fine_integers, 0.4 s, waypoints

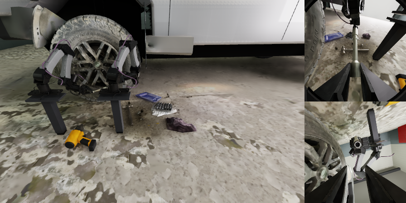R 258 -175 329, -13 96 -25, -96 -6 26, 39. L 218 17 246, 3 -95 -31, -98 -8 18, 22. Camera -878 -454 789, 86 -4 -51, -4 -100 0
25767,-17514,32860,-13492,15521,13344,3924,21818,1749,24558,15623,-12592,9411,2153

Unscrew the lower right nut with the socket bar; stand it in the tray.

24049,-15102,29422,-13537,15473,13278,4034,21900,1728,24620,15611,-12584,9459,0
